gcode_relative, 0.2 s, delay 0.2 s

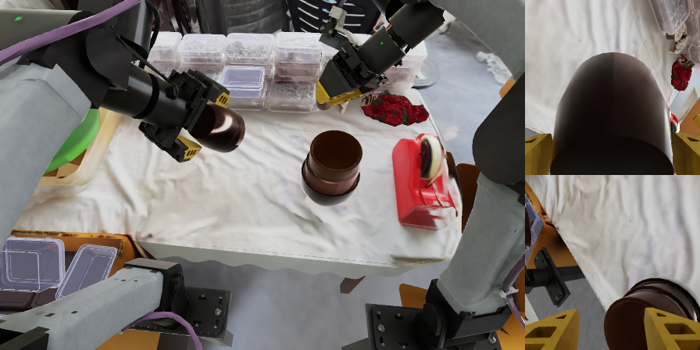R 337 -34 231, -12 65 -75, 62 -54 -57, 38. L 239 165 250, 48 -34 -81, 63 -51 58, 71. Camera -75 31 570, 57 9 -82, 10 -99 -4

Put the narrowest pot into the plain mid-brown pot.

T1 G91 G1 X-0.3 Y5.7 Z5.3 A2.0 B6.6 C-5.0 S37.7
T2 G91 G1 X2.7 Y-6.2 Z4.6 A-4.8 B-5.7 C0.1 S30.6
